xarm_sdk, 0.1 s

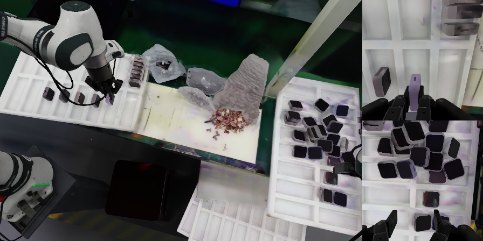R 610 -465 143, 6 7 -100, 44 -90 -3, 61. L 391 346 82, -21 -12 -97, 44 -90 1, 16. Camera 245 -95 853, 27 20 -94, 58 -81 0
right.set_servo_cartesian([610.4, -465.1, 143.2, -178.0, -4.7, 26.0])
right.set_gripper_position(581)
left.set_servo_cartesian([391.3, 346.2, 82.1, 179.3, 13.9, 26.2])
left.set_gripper_position(156)

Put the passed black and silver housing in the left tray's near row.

right.set_servo_cartesian([621.3, -491.6, 99.2, -179.5, -1.0, 21.5])
right.set_gripper_position(579)
left.set_servo_cartesian([391.5, 346.2, 62.2, 179.7, 14.0, 26.4])
left.set_gripper_position(0)
